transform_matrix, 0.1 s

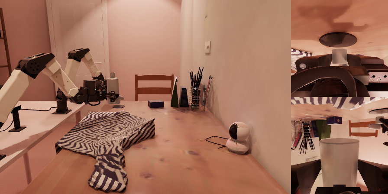R 359 204 155, 55 83 -11, -83 55 0, 70. L 322 512 42, 76 -34 -56, 41 91 1, 35. Camera 596 -908 394, -4 97 -22, 100 4 -1
right matrix: -0.064 -0.833 0.550 0.359 -0.089 0.554 0.828 0.204 -0.994 0.004 -0.109 0.155; gripper: 0.070
left matrix: -0.507 0.412 0.757 0.322 0.237 0.911 -0.337 0.512 -0.829 0.008 -0.560 0.042; gripper: 0.035

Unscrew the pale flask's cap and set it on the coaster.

right gripper: 0.029
left matrix: -0.491 0.418 0.764 0.323 0.220 0.908 -0.355 0.510 -0.843 -0.006 -0.538 0.044; gripper: 0.000
